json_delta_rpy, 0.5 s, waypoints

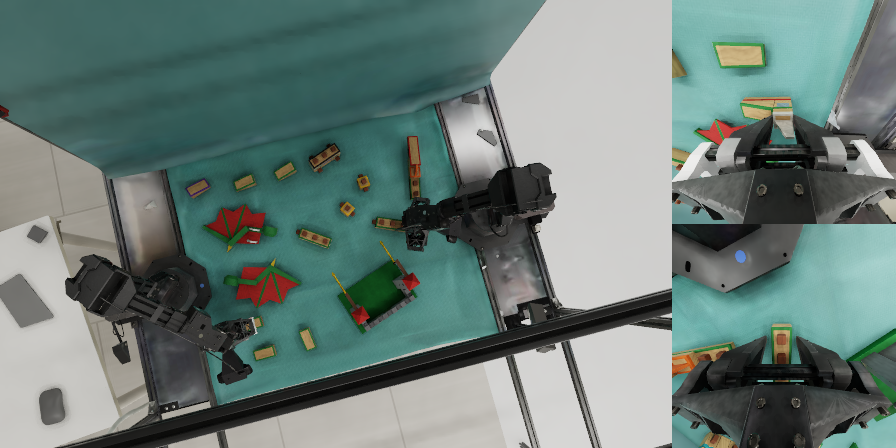R 6 -275 21, -10 -24 -97, -92 38 0, 49. L -151 323 62, 0 0 -100, -8 100 0, 30. Camera -94 22 1495, 12 -4 -99, -24 -97 1

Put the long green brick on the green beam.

{"right": {"position": {"x": -1.2, "y": -0.7, "z": -0.4}, "rotation": {"roll": -0.2, "pitch": 0.1, "yaw": 0.2}, "grip": 0.10}, "left": {"grip": 0.00}}
